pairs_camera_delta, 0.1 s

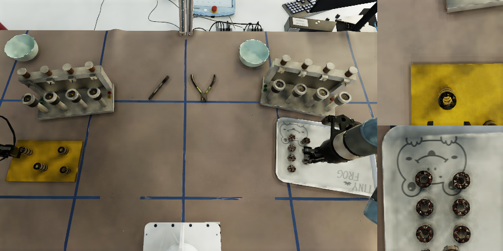R 434 119 728, 0 36 93, 98 18 -7, 25. L -626 103 728, -1 35 94, 100 2 0, 39. Camera 802, 0 -35 -93

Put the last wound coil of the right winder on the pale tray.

R: position x=+11 y=+46 z=+23 rotation rx=+0.0 ry=-0.1 rz=+0.0 grip=-25 | L: grip=+1
